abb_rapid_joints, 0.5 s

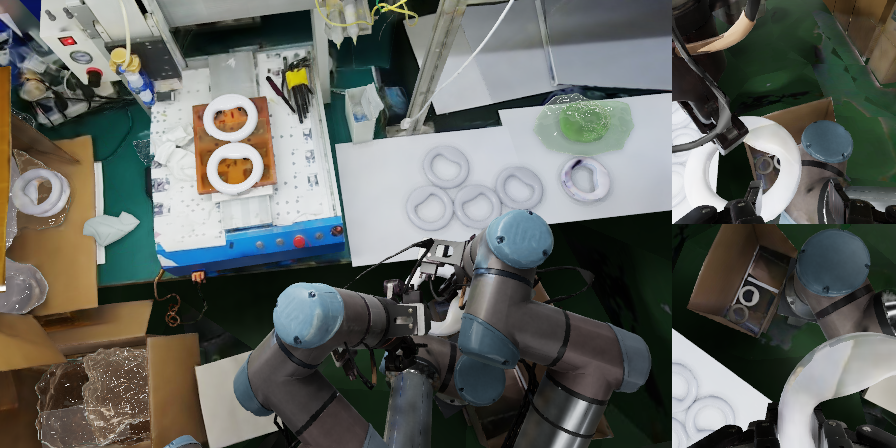R joints 42 -134 108 -63 -90 -61, 203 -330 372, 0 1 -100, -24 97 1, 28. L joints 16 -97 94 -114 -115 -140, 165 -204 437, -29 -51 -81, -87 50 0, 56. Camera 197 -60 1220, 24 -14 -96, -49 -87 0
T_ROB_R: MoveAbsJ [42.4,-134.5,108.3,-63.5,-90.1,-60.8], vmax, fine, tool0;
T_ROB_R: g_MoveTo 28.0;
T_ROB_L: MoveAbsJ [15.7,-97.4,94.2,-114.0,-115.2,-139.6], vmax, fine, tool0;
T_ROB_L: g_MoveTo 56.0;

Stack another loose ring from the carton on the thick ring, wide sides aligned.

T_ROB_R: MoveAbsJ [41.7,-134.7,108.3,-63.3,-90.1,-61.5], vmax, fine, tool0;
T_ROB_R: g_MoveTo 0.0;
T_ROB_L: MoveAbsJ [15.9,-97.5,93.5,-113.1,-115.3,-139.5], vmax, fine, tool0;
T_ROB_L: g_MoveTo 56.2;
